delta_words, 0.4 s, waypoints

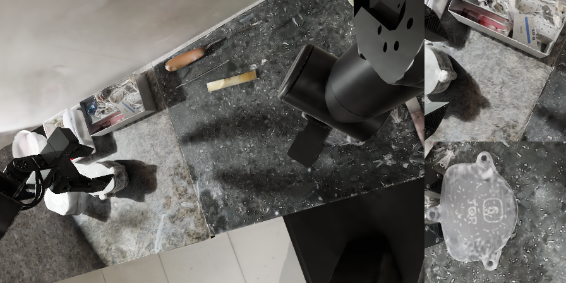R -102 826 26, 0 100 1, -86 0 50, 31. L -697 740 -136, 0 100 0, 72 0 -69, 84. Camera 851, -46 89 -8, 89 46 0

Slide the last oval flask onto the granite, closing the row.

R left 4 near 50 tipnear 1 cw 16 tipleft 1 close 1 L right 0 tipaway 0 open 1
